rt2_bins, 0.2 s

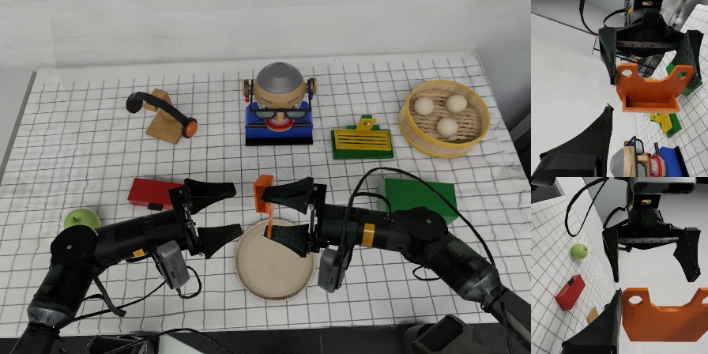R 189 2 341, 22 97 -8, 32 0 95, 88. L 198 65 337, 27 -96 -8, -32 -1 -95, 94. Camera 4 3 857, 44 1 -90, -3 -100 -3

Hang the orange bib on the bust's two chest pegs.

0 124 127 127 127 128 132 46 128 128 128 128 128 128 14
